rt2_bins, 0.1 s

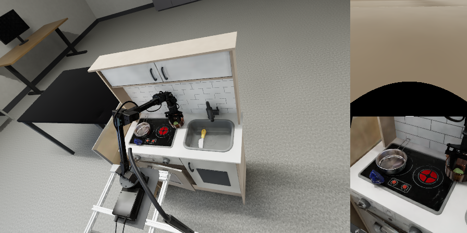R 344 -117 41, -24 0 -97, -4 -100 1, 34. Camera -218 -495 766, 58 38 -72, 22 -92 -32

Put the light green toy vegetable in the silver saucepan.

0 128 128 126 128 128 128 120
